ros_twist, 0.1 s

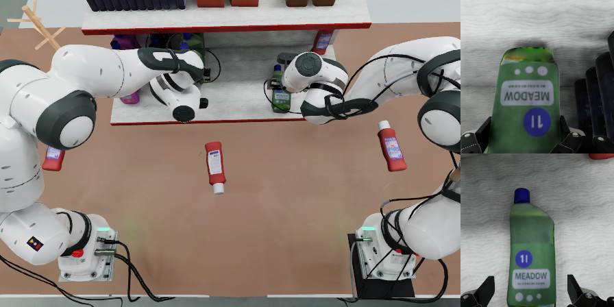R 545 -204 106, 39 -2 -92, -9 -100 -1, 88. L 644 165 125, 88 2 -47, -3 100 0, 78. Camera -94 15 1044, 36 0 -93, 0 -100 0

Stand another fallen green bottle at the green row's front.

right_twist: {linear: {x: 0.000, y: 0.000, z: 0.000}, angular: {x: 0.00, y: 0.00, z: 0.00}}
right_gripper: {position: 0.088}
left_twist: {linear: {x: -0.006, y: 0.000, z: -0.003}, angular: {x: 0.00, y: 0.00, z: 0.00}}
left_gripper: {position: 0.039}
